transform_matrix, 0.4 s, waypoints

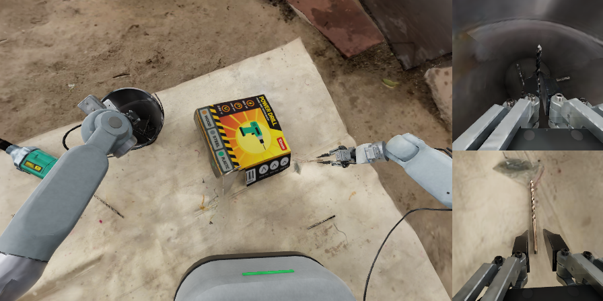R 408 -324 24, -1 51 -86, 99 11 6, 20. L 532 454 138, 38 16 -91, 66 -74 14, 5. Camera 298 201 852, 18 -12 -98, -2 -99 12
right matrix: -0.124 0.992 -0.008 0.408 0.855 0.111 0.507 -0.324 0.504 0.056 -0.862 0.024; gripper: 0.020
left matrix: 0.645 0.663 0.380 0.532 0.658 -0.735 0.165 0.454 0.388 0.144 -0.910 0.138; gripper: 0.005

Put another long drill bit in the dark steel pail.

right matrix: -0.121 0.993 -0.010 0.406 0.860 0.109 0.499 -0.325 0.496 0.051 -0.867 0.021
left matrix: 0.649 0.663 0.374 0.530 0.657 -0.736 0.165 0.454 0.384 0.138 -0.913 0.121; gripper: 0.000
